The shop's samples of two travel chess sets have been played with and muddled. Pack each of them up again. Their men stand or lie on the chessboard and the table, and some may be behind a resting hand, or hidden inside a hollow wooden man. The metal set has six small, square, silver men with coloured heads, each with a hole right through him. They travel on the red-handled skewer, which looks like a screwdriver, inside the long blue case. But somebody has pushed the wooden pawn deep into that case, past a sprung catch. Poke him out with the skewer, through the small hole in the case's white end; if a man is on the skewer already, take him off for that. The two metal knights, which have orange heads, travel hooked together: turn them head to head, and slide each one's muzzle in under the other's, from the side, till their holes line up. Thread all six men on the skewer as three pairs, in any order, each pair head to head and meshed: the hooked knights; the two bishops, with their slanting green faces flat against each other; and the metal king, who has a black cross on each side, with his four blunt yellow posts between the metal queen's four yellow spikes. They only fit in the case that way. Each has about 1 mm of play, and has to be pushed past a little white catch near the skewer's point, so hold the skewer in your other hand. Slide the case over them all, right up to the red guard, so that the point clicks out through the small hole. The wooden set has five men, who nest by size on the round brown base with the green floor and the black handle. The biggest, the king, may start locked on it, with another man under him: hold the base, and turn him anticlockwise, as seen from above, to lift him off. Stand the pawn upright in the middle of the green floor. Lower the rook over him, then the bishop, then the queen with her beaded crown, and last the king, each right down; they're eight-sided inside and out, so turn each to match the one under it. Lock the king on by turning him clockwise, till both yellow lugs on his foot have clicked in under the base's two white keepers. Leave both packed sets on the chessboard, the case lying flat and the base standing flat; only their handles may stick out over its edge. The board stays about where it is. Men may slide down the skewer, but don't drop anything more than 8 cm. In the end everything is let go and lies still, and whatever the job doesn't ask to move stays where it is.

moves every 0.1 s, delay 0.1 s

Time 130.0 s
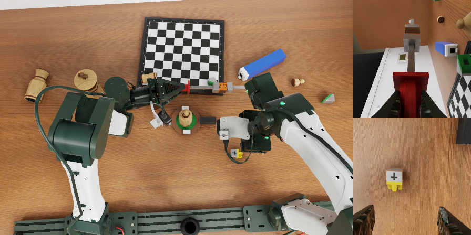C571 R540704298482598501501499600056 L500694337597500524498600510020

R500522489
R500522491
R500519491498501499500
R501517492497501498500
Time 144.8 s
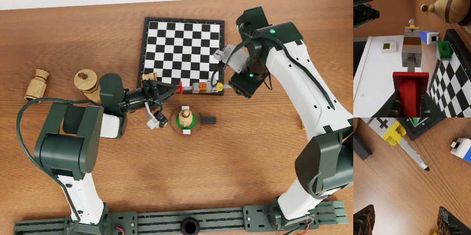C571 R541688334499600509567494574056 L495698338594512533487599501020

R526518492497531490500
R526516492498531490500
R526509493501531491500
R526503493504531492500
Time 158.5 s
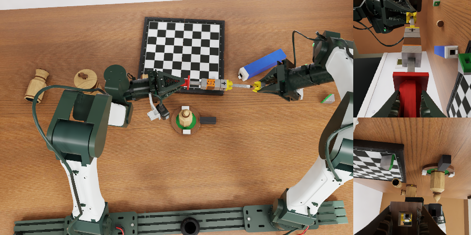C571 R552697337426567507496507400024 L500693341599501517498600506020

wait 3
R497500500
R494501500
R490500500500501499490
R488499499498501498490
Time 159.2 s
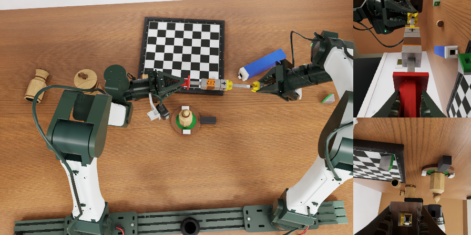C571 R550698338426567507498508400024 L500693341599501517498600506020

R482496499498502498490
R478494500499502498490
R471492498
R464488495 L502499498
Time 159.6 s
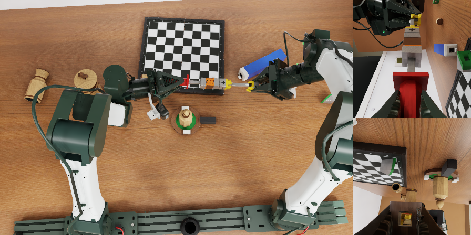C571 R547700340430571509496509400024 L499694342598501519497600506019

R467488493497500503490 L505498496
R463488490496499505490 L508498494
R459487489497498507490 L510498494501503500490
R455486489497497508490 L511498493501503500490
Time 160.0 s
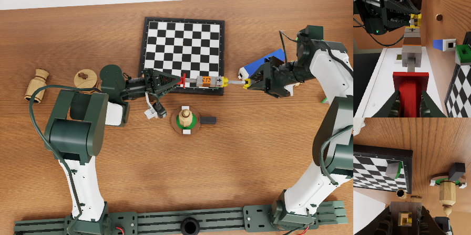C571 R545700342435575512493510401024 L497694343598501521497600506019

R457486487496496510490 L513497492500504500490
R455485485496495512490 L515497491500504500490
R453485484497494513490 L516497491500505500490
R451484484497493514490 L516496490500505500490
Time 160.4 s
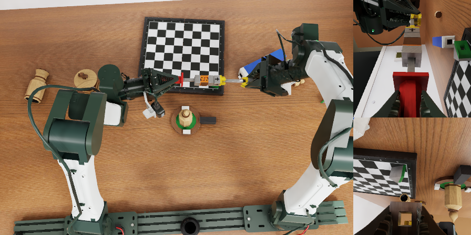C571 R544701343439578514490510401024 L496694344597502522497600507019

R449483483497492514490 L517496490500505500490
R447482482497492515490 L518495489501505500490
R445481482497491516490 L519495489501506500490
R446481480497491517490 L520495488500506499490
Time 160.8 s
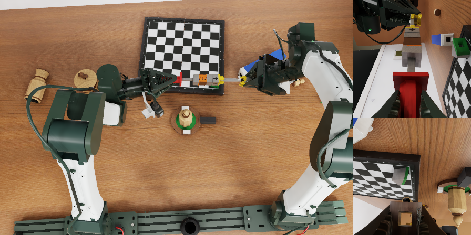C571 R544701344442580515488510401024 L495695344597502523496600506019

R446481479497490518490 L521494488500506499490
R447480479497490519490 L521494487500506499490
R447481478496489519490 L521494487500507499490
R447481478496489519490 L521494487500507499490
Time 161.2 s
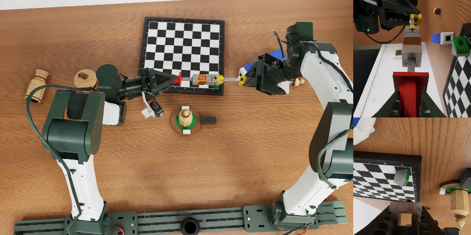C571 R543701345443580516487511401024 L494695345597502524496600507019

R447480478497489519490 L521494487499507499490
R447480478497489519490 L521494487499507500490
R447480478497489519490 L521494487499507500490
R447480479497489519490 L521493487500507499490
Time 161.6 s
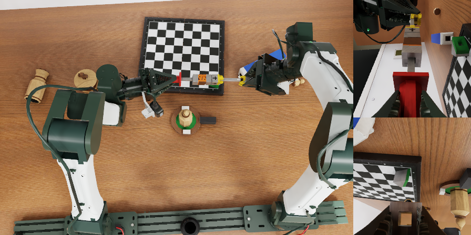C571 R544702344444581515487510401024 L494695344597503523496600505019

R447478480497489520490 L521492488502506499490
R447478480498489520490 L521492488501506499490
R447478480498489520490 L521492488501506499490
R447478480497489520490 L521492488501506499490
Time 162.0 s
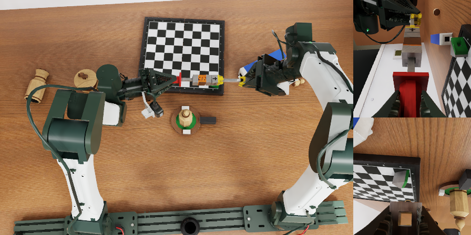C571 R544702344444581516487510401024 L494695344597502523496600506019

R447479479497489520490 L521493487500506499490
R500500500500500500490 L521493487500506499490
L521493487500506499490
R496499499 L521494487500507499490
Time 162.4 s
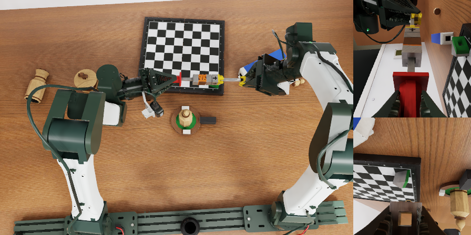C571 R545702344445582516486510402024 L496695345597502524496600507019

R491498497499498502490 L516494487499507499490
R487497496499497504490 L512494487499507499490
R491496497500498503490 L504496491498505500490
R496496500 L497497495499503500490
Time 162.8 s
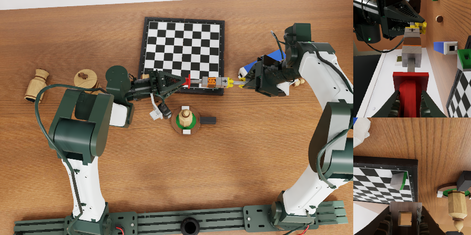C571 R543703343444582514488509401024 L501694342598501520497600507020

R497496501 L497497496
R497496501 L497497496
R498497501 L498497496
R499497501 L499498496
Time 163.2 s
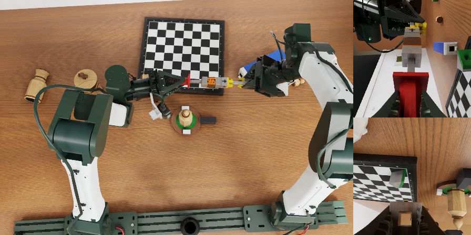C571 R542702343443581514488508401024 L500694342598502520497600507020

R500498501 L500498496
R501498501 L500499496
R501499501 L501499496
R502499501 L501499496
R502499501 L501499497
R509499500 L501499497
R517500499 L501499497
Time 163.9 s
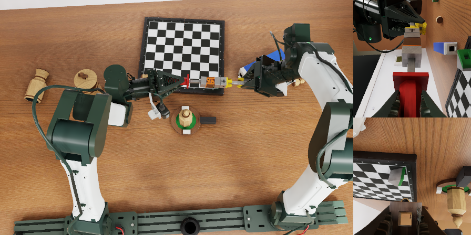C571 R542702343442580514488508401024 L500694342598502519497600506020

R523501498 L501499498
R528502497
R533504498501502497490
R536506498501502496490 L499503502
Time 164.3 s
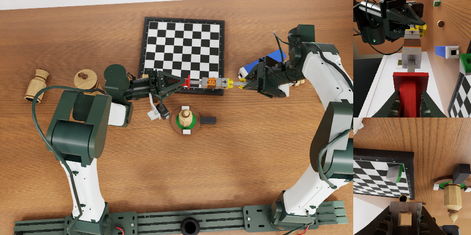C571 R545701342439578514489509401024 L501693340599501516498600507020

R535506497500501496490 L498503504
R534507495499500496490 L498503505500496500490
R528502491498497501490 L498503509499494500490
R524497490498494505490 L497503512499492500490
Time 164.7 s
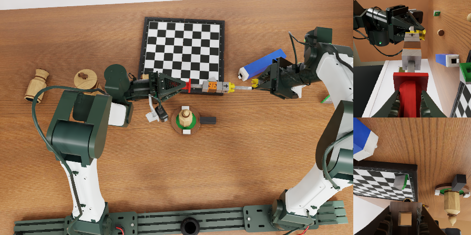C571 R554701340440579515487509401024 L501692338599501510498600508020

R521492491500491510490 L497504512499492501490
R517489492501489513490 L497504511499492501490
R511493497503491510490 L498503510499493500490
R507497503505494505490 L498502508500495500490
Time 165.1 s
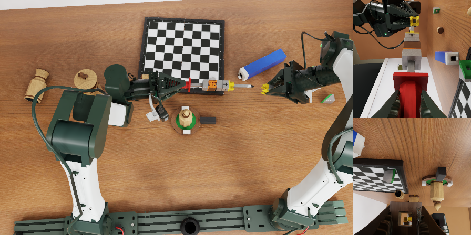C571 R559698336431572508493504400024 L501693340599501514498600508020

R504500503503497502490 L498502504499497500490
R504501502 L499503502
R505501501 L499503500
R505502501 L499503499
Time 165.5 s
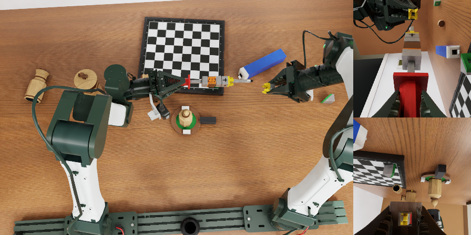C571 R559697337430571508496508400024 L501693341599501517498600508020

R504502501 L499503499
R503502500 L500502499
L500502500
L500502499
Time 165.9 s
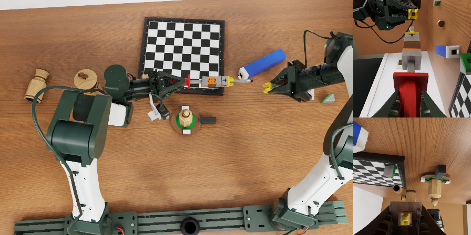C571 R560698337429570508496507400024 L501693341599501517497600508020

L500502500
L500502500
hold
hold
hold
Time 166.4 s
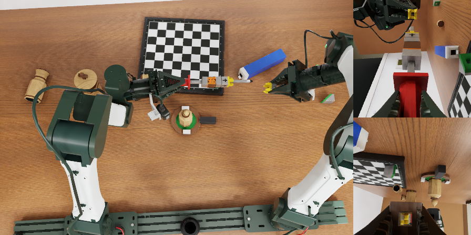C571 R560698337429570508496507400024 L501693341599501517497600507020

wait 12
R499501507500496500490
R498501514500493500490
R495502517501491500490
R491502514502491499490
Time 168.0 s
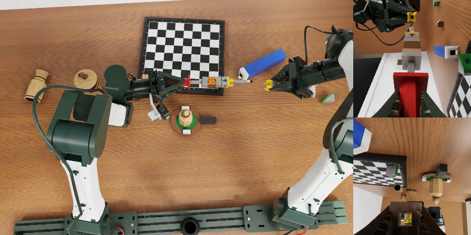C571 R561698341428570504498505400024 L501693341599501517497600507020

R490501507502493499490
R489501503502495499490
R489501500501497499490
R487501499
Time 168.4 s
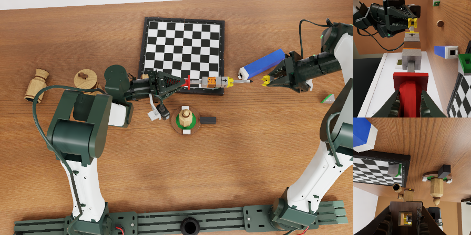C571 R558698343428570502503506400024 L501693341599501517497600507020

R486500499
R487500497
R487499496
R488499495
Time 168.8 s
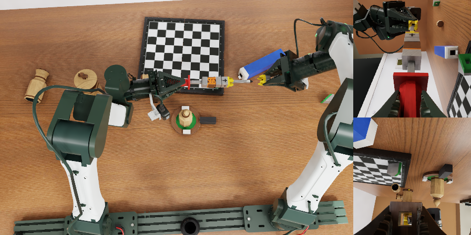C571 R556698343429570501504506400024 L501693341599501517497600507020

R490498494
R492497494
R494497495
R494496495
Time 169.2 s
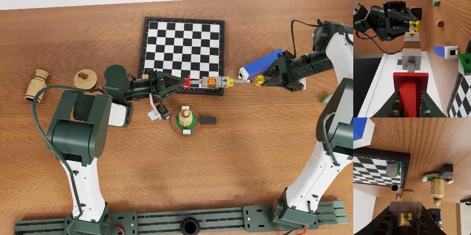C571 R555699343429570501504505400024 L501693341599501517497600507020

R494496495
R495496496
R497495498
R499497499
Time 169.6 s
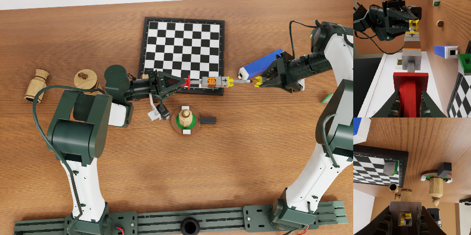C571 R554698342429570501505506400024 L501693341599501517497600507020

R499499500
hold
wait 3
R497500500
R494500499
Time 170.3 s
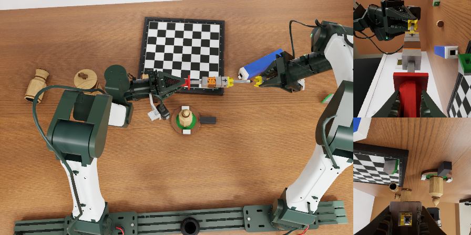C571 R553698342429570501505506400024 L501693341599501517497600507020

R492499499
R492497499
R495497500
R497498500
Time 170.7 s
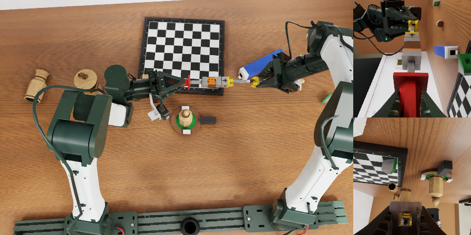C571 R551698342429571500505506400024 L501693341599501517497600507020

hold
hold
R496498500
R493498500
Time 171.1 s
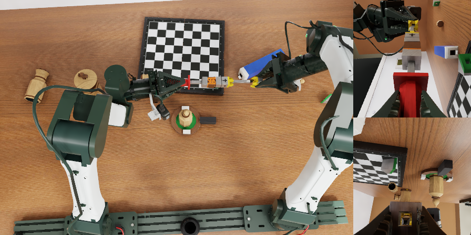C571 R551698342429571500505506400024 L501693341599501517497600507020

R494498500
R494498500
R494498500
R495498500
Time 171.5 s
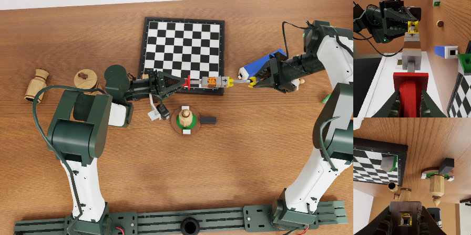C571 R549698342429571500505506400024 L501693341599501517497600507020

R496498500
hold
hold
hold
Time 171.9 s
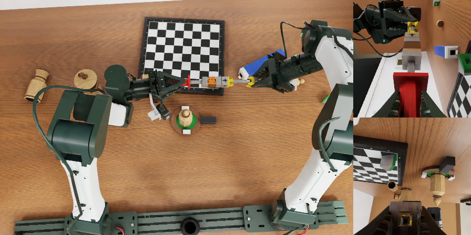C571 R548697342429571500505506400024 L501693341599501517497600507020

R496499500
R492499500
R489499499
R488499499
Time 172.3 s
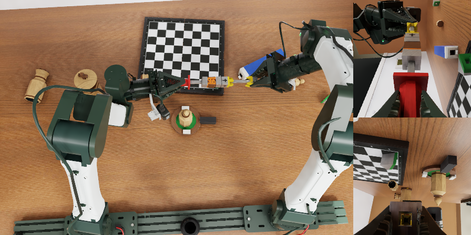C571 R546697342429571501505507400024 L501693341599501517497600507020

R487500498
R484499498
R480499497
R478499498
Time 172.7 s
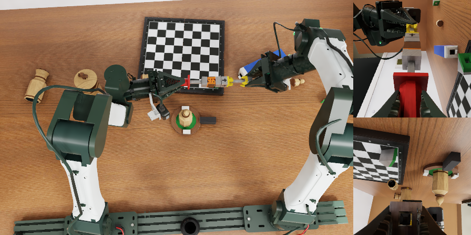C571 R542697342430571502505507400024 L500693341598501517497600507020

R483499498
R484499497
R487499498
R487499498
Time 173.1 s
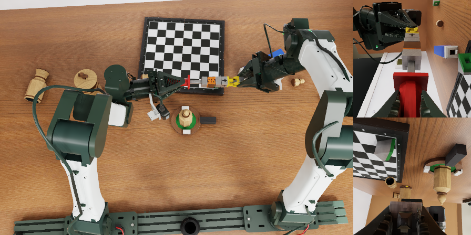C571 R536697341429571501506507400024 L500693341599501517497600507020

R491499499
R493499499
R492499499
R491499499
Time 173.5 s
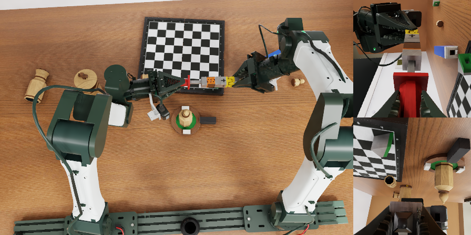C571 R533697341429571501505506400024 L500693341599501517497600507020

R490499499
R491499499
R493499499
R497499499
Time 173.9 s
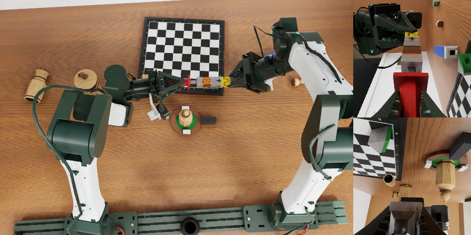C571 R530697341429571501505506400024 L500693341599501517497600507020

hold
hold
hold
R499499500500499501540
R499499500500499501540
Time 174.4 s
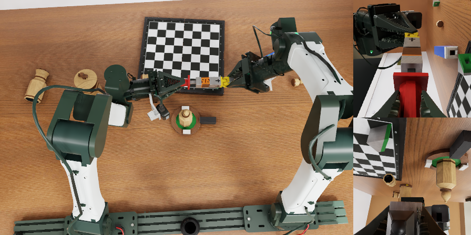C571 R530697341429571501505506400033 L500693341599501517497600507020

R500499500500500500531
hold
hold
hold
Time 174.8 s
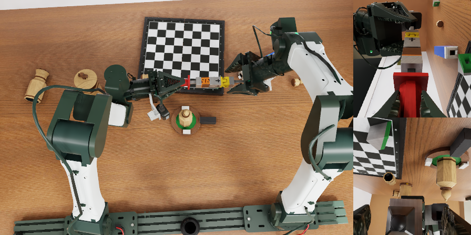C571 R530696341429570501505506400063 L500693341599501517497600507020

hold
R505493505502500500500
R509486509504500500500
R519475510505500500500
R529469510506500499500
R528474509506500499500
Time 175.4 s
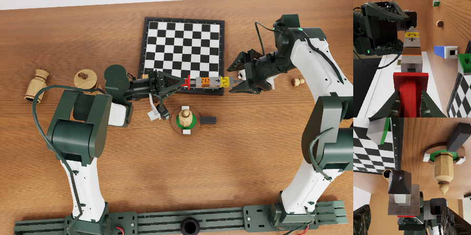C571 R533691341429570499504504400063 L500693341599501517497600507020

R521473500511494497492
R515470489514488494492
R513472490514488493500
R511472491518485491500
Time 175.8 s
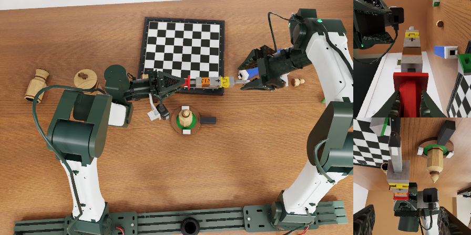C571 R537682337430572499512510401056 L500693341599501517497600507020

R510476488518482490500
R508480487518480489500 L497496485501501501490
R507483491520479488500 L493492471502501501490
R505490496516484490500 L493491471503501501490
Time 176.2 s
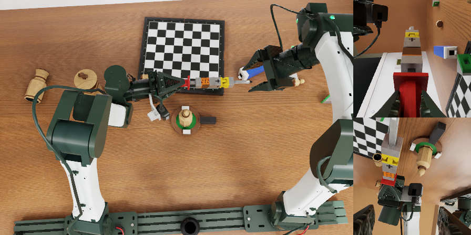C571 R539674332437577499529523407056 L500694338598502517497600505020

R504494498514484490500 L493486468505503500490
R504496498513483490500 L493486463506503500490
R503496500512485491500 L494490465504504501490
R502496501513484491500 L494489463504504501490
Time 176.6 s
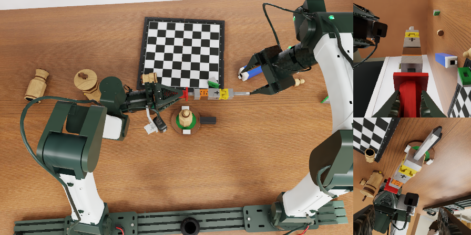C571 R538673329443582498545529416056 L499690328599502516497600508020

R502496501514482490500 L493489460505504501490
R502497501512485491500 L494491465504504501490
R502499502513483491500 L496495478503503500490
R502500503513481490500 L497499490
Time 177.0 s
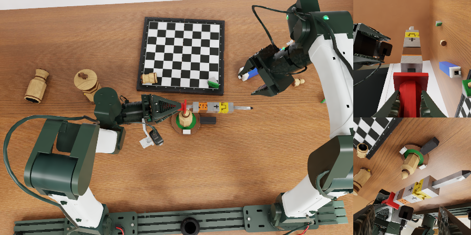C571 R538673328449586498559534427056 L498686319599502513496599513020

R501504502513478489500 L497502493
R500506503514477488500 L497503494
R500508505514476487500 L497503494
R500510506514476487500 L497503494
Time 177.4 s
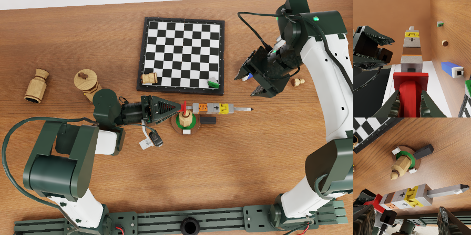C571 R536675328457590497576535446056 L497686318599502513497599513020

R500512508514476487500 L497502495
R500513510513476487500 L498500497
R500516511512476487500
R499518512511476487500
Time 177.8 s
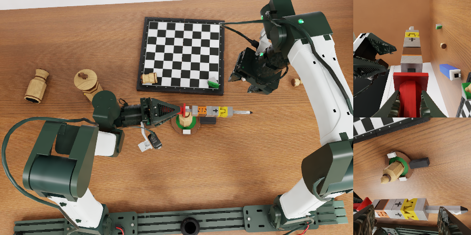C571 R533676330466594502590533471056 L497687317599502512497599512020

R498523514510476486500
R498527515509475485500
R497534518508475485500
R497537520507476484500
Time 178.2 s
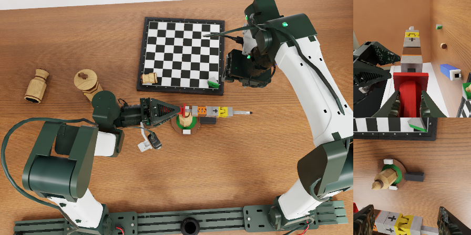C571 R530680334474596509596526498056 L497687317599502512497599513020

R495542523506476484500
R494545525506477484500
R498538519504483487500
R499539519502485487500
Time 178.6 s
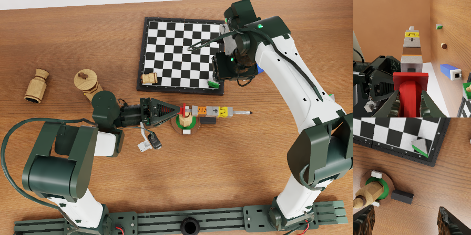C571 R525689342482598513596515522056 L497687317599502512497599513020

R498539521503486488500
R496542524503485489500
R498533518502488490500
R501530513501492492500
